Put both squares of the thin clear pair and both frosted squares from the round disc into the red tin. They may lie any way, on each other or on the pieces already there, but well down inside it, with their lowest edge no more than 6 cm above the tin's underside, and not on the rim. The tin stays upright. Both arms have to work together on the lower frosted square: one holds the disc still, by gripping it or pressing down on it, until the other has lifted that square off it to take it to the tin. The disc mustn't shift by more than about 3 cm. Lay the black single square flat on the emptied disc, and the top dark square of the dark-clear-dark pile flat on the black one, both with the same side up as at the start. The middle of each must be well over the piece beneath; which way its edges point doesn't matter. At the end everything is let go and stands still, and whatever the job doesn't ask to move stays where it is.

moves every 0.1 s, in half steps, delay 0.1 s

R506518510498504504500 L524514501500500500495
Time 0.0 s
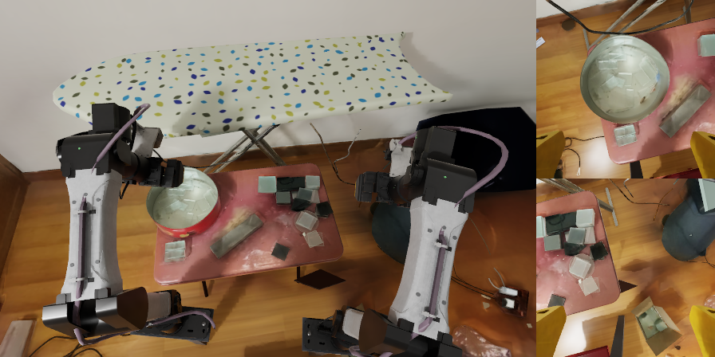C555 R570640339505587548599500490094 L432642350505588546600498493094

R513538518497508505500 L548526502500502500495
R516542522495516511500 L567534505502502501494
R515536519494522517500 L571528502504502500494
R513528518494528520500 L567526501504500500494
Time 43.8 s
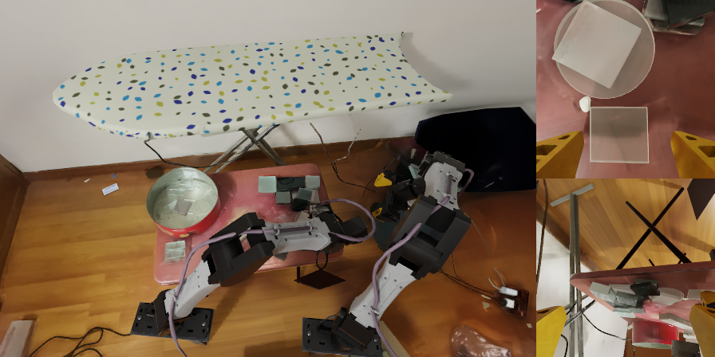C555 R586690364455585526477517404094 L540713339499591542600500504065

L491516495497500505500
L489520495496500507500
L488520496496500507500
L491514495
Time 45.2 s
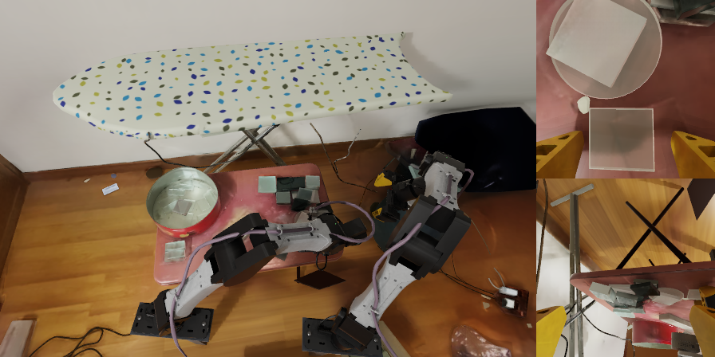C555 R586690364455585526477517404094 L539715339497591541600502504065

L495508497
L495508497
L495508497
L495508497
L495508497
L495508497
L495508497
L495508497
L495508497499500502495
L495508497499500502495
L495506497499500502494
L494506499499500502494
L492506498499500502494
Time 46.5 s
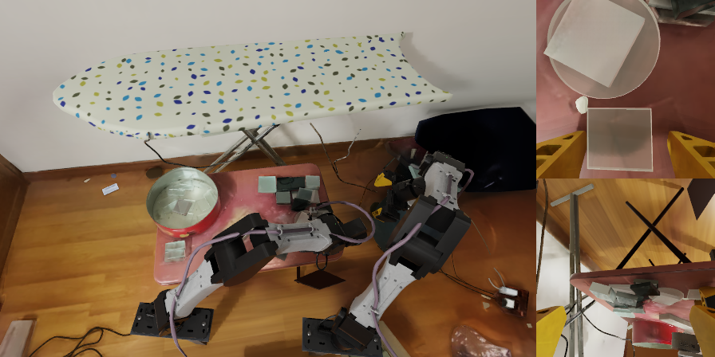C555 R586690364455585526477517404094 L540715339497591541600501504058

L492506498498500504494
L492506498498500504494
L492506498498500504494
L492506498498500504494
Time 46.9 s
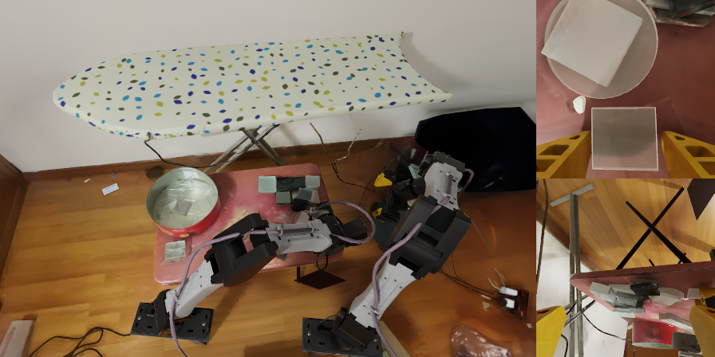C555 R586690364455585526477517404094 L540715339498591542600500504050

L489506499498500504494
L489506499498500504494
L489506499498500504495
L489506499498500504495
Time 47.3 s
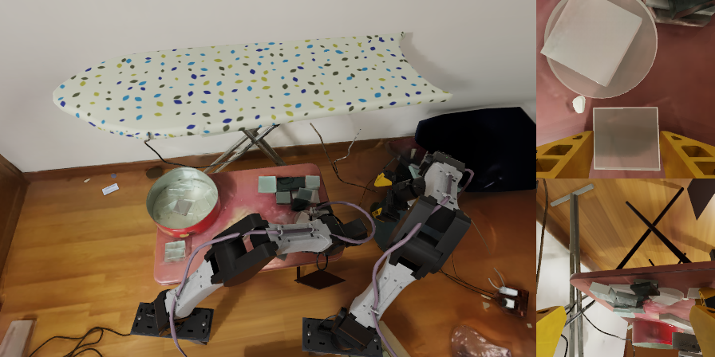C555 R586690364455585526477517404094 L540715339498591542600500505047

L494490499500500500507
L497474501502500496500
L501452503503500490500
L506428505506500485500
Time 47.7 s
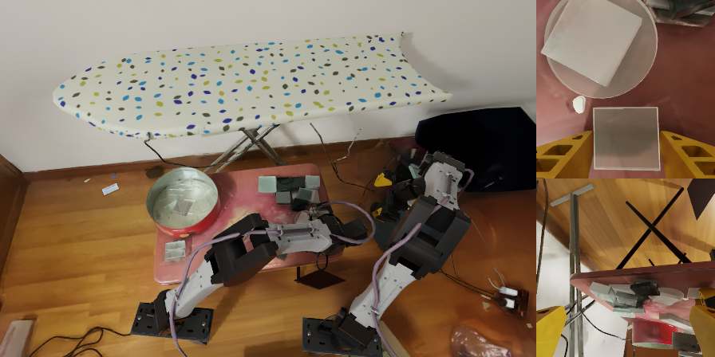C555 R586690364455585526477517404094 L540715339498591542600501505047

L498402508506500485500
L494376512506500485500
L503364515508502480500
L498356526511502474500
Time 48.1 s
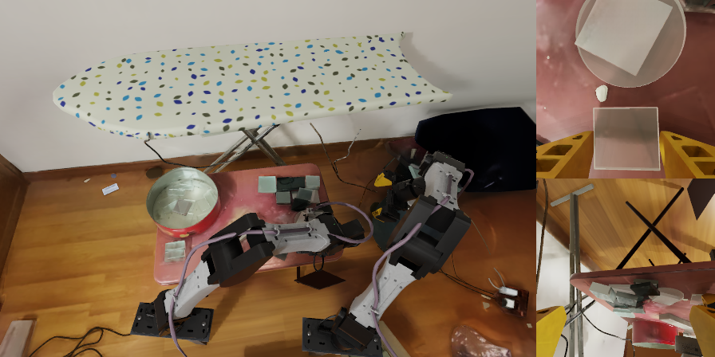C555 R586690364455585526477517404094 L535713336492592539600507504047

L480356535511502474500
L459360537510500476500
L470382532511500479500
R484504496502500501495 L465398529510502480500
